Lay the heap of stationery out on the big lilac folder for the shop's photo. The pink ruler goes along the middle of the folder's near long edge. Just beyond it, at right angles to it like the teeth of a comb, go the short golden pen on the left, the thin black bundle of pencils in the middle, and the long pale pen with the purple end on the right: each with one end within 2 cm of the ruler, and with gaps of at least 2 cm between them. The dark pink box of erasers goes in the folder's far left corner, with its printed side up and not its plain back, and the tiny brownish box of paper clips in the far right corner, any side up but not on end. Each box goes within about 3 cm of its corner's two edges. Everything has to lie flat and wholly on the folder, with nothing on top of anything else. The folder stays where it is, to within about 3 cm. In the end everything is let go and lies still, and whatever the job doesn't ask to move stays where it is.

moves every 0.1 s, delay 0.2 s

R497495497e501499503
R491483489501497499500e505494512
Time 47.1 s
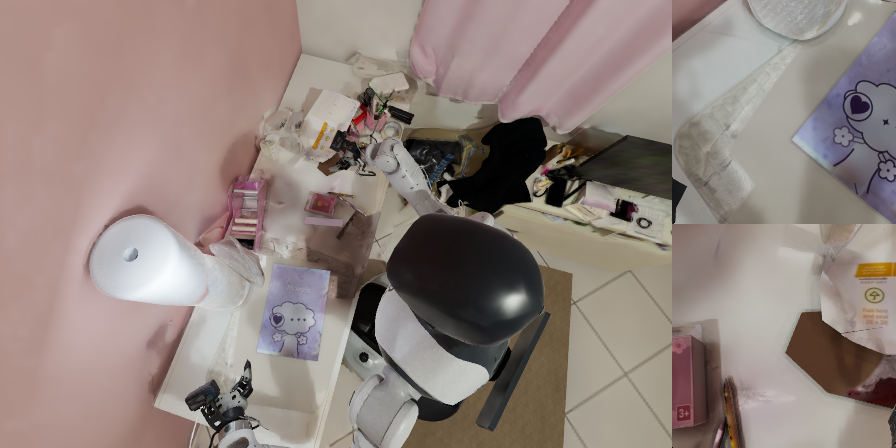C573 R497765398422556528535503593121e596755329 L426734214456556570584497554120e515736148

R484471475503493498500e510488523
R481467461503491495500e515482531
R485476446501489491500e518476535
R494490437500488488500e520472535
R507507436498489485500e522471532
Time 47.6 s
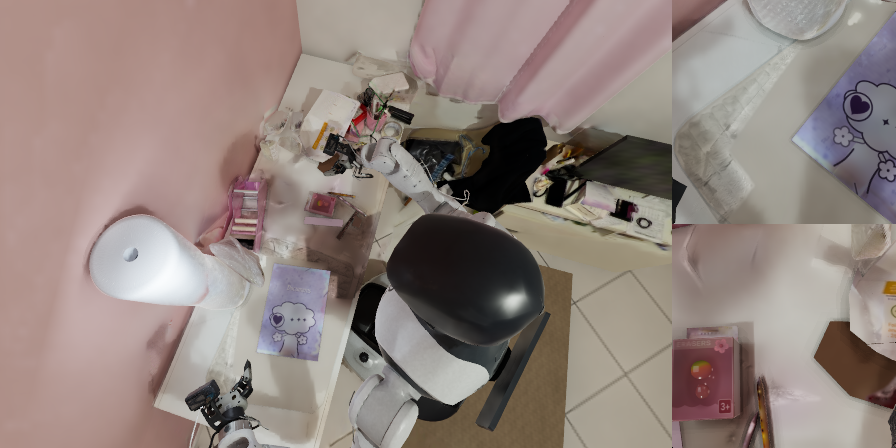C573 R491753382423561520526501597121e601749338 L426734214456556570584497554120e515736148

R518518442496491484500e520472526
R522520455496493485500e516477519
R517515472498496490500e510485512
R508506489500499496500e504493505
R502501498
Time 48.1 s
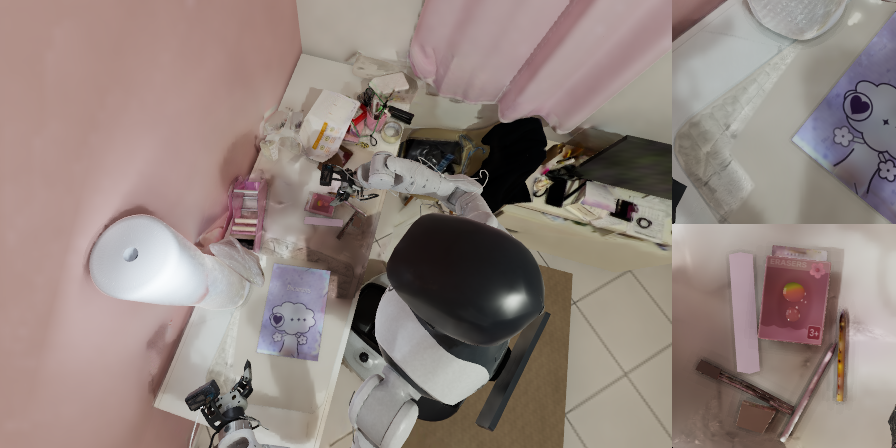C573 R499760357438579506513502599121e609738350 L426734214456556570584497554120e515736148

hold
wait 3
R496514502500501498500
R492527504500502496500
R491534503499503494493
R490533504499504494493e486498504
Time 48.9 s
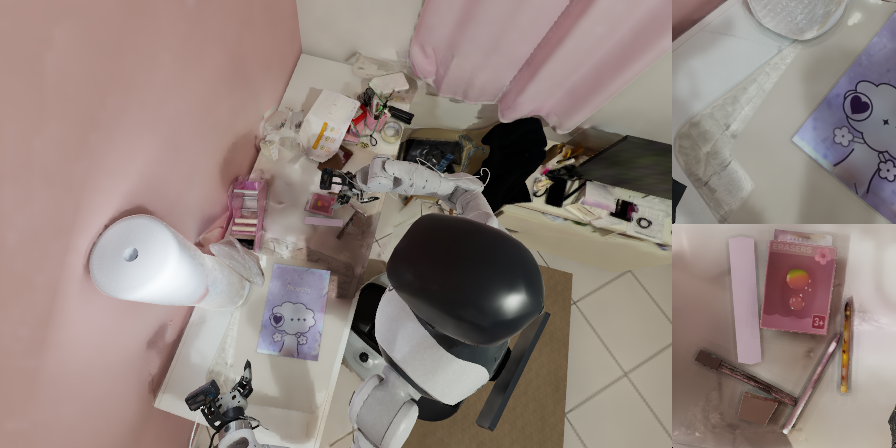C573 R498765358442581507514501599121e608738351 L426734214456556570584497554120e515736148

R490533504499504493493e484496505
R491533506500504492500
R493519502500503496500
R494517501499502497500
R493519503500502496500e488497503
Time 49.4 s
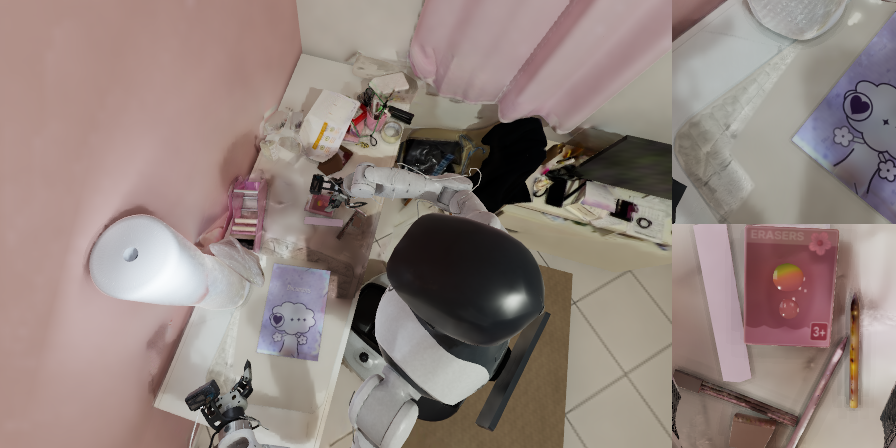C573 R494780360452587510521500598112e601738351 L426734214456556570584497554120e515736148

R494521502500502496500e488496503
R496511502
R496509501500501499500
R496509502500501499500
R496510501499501498500
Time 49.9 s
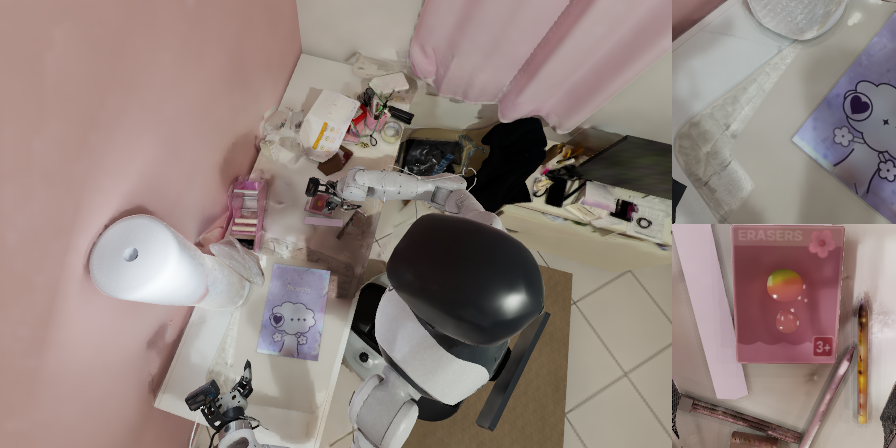C573 R492788361456589512524499597112e596738351 L426734214456556570584497554120e515736148

R497508501e495496503
R497507500e496495504
R498507502501501499500
R498507502
R497506500
